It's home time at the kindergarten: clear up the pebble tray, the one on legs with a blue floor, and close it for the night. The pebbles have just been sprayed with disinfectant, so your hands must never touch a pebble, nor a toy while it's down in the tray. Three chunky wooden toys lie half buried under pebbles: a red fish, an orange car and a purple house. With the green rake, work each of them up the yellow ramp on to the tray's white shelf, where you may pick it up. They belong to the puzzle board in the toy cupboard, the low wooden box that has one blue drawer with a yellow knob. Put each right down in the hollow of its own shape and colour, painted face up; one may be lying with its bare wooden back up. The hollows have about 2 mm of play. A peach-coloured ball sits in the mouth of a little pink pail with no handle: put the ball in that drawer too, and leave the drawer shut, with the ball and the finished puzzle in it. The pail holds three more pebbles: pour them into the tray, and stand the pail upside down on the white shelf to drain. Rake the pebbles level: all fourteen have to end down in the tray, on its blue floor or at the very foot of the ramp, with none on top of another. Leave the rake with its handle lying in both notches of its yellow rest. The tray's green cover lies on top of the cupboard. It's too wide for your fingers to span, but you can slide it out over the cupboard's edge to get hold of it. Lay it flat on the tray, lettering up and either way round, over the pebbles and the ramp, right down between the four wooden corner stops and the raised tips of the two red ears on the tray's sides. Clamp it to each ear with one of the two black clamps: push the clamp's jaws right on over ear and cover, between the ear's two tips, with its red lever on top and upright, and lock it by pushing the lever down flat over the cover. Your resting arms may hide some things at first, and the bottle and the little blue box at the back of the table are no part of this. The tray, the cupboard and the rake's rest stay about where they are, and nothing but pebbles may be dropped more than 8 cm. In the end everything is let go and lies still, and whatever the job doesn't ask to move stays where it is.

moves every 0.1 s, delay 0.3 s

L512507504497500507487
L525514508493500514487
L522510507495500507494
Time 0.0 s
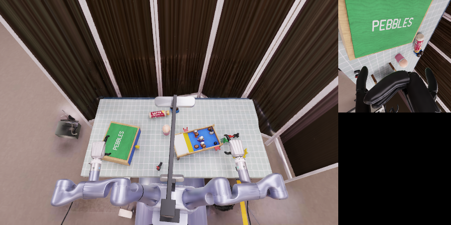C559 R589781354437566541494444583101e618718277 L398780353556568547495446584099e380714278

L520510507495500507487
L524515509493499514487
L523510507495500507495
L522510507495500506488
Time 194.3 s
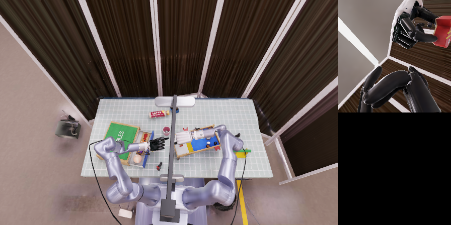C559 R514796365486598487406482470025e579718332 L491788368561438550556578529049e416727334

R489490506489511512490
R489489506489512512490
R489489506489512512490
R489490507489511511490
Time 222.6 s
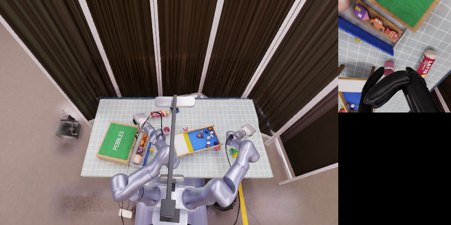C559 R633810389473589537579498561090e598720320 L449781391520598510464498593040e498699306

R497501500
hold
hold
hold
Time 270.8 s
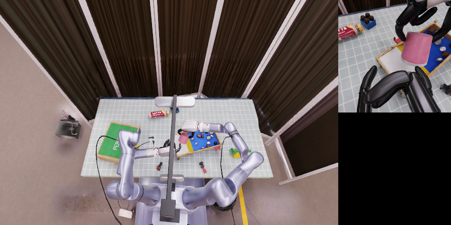C559 R524779369471580448406485530053e603731310 L503782358533567566592492462070e447720341

R503502497517500490490 L469502508487486497500
R491518496516500491490 L470501508488486497500
R484526498515500492490 L471501507489487498500e476492497
R485522498510500495490 L480501505492491498500e480493497
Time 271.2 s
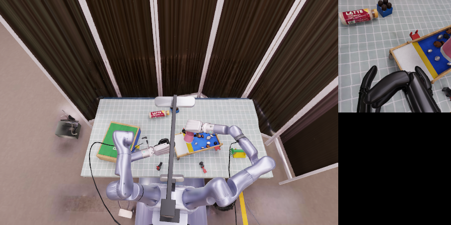C559 R530772368483592466404493528053e610722303 L492782361524577559597484482070e440719341

R483521499509500497490 L482500505494492498500
R480525500511500496490 L481501504492491498500
R478528497511499495490 L479501505492490499500
R482528499510498495490 L475501506490488498500
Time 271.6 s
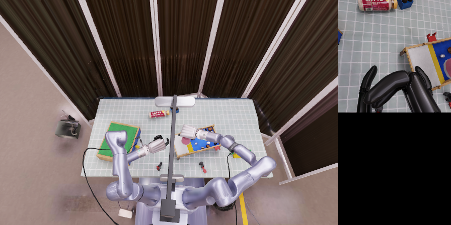C559 R525780367493598484404498528053e610720303 L482783364517584551598480500070e432716340

R487530501509498495490 L470502507488486497500
R492520500504500498490 L480501506493491499500
R496515498 L480502505493491499500
R499515500 L474502505489488498500
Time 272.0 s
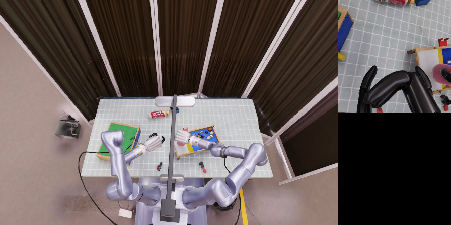C559 R518792367500600498404500526053e603713314 L473783366514590541596477518070e428713340

R500515499 L468501508488486498500
R500510499 L468501508488486498500
R500505500 L468501509488486498500
R500502499 L468501509488485499500
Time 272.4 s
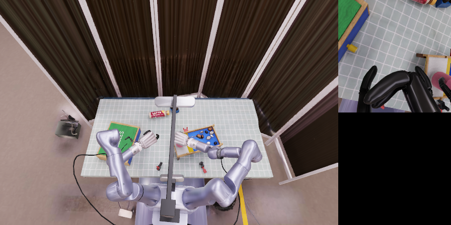C559 R516799367500600500404500527053e599715318 L464784368511595530591478536070e424707338

L468501508488485499500
L468501507488486498500
L470501507489487498500
L475501507491489499500
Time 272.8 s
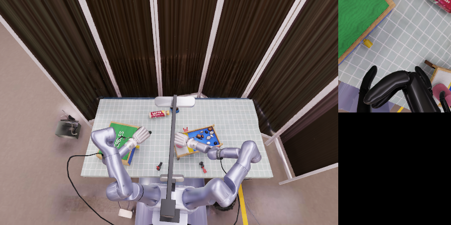C559 R516801367500600500404500527053e599718318 L451784372510599513580484558070e423697335

L480501506493492500500
L487500504496496500500
L490500503497496500500
L490500502496495500500
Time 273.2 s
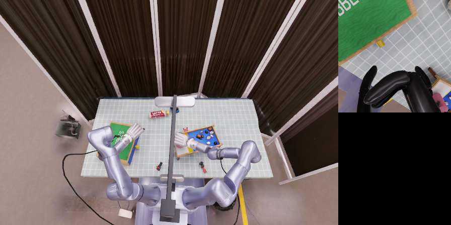C559 R516801367500600500404500527053e599718318 L441785374512599500568492573070e423689332

L489500502496495500500
L490500503497496500500
L491500502497497499500
L491500502497497499500
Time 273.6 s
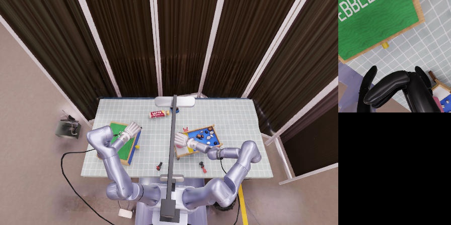C559 R516801367500600500404500527053e599718318 L437785376513599495563496577070e424685331

L491500502497497500500
L494500502498498500500
L497500501
hold
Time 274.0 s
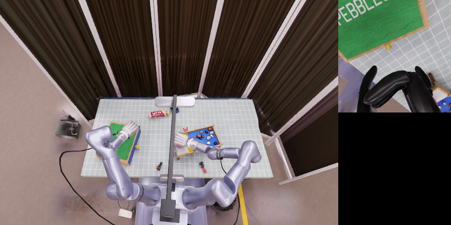C559 R516801367500600500404500527053e599718318 L434785376515599491559499580070e424683329

hold
hold
R500500500500500500523
R500501500500500500523
R500501500500500500515
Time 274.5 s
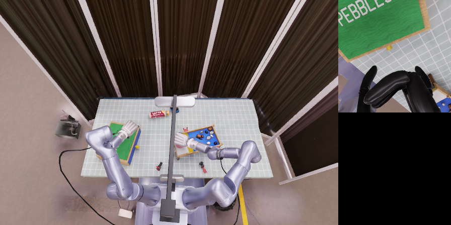C559 R516801367500600500404500527053e599718318 L433785377515598490558500581071e424683329

hold
hold
hold
R500488500 L485504501499497499500
